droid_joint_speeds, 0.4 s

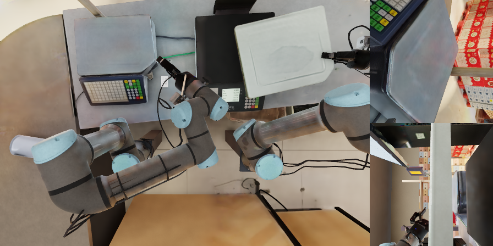R joints 32 -51 77 -23 -54 89, 457 -494 251, 8 100 3, 0 3 -100, 26. L joints 20 -94 113 -70 -40 313, 424 136 280, 58 65 -50, 33 37 87, 88. Camera 274 35 1255, -8 2 -100, 0 -100 -2

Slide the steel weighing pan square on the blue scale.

[0.13, -0.22, 0.62, -0.47, 0.36, 0.03, 1.00, 0.00, 0.00, 0.00, 0.00, 0.00, 0.00, 0.00]
